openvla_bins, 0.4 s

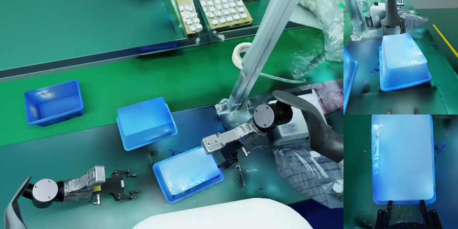R 149 138 807, -42 54 73, -37 -84 41, 51. L -122 220 790, 84 5 54, 22 88 -43, 44. Camera 833, 0 -44 -90

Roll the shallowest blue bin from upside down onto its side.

118 134 125 123 121 142 181 131 129 128 127 129 129 159
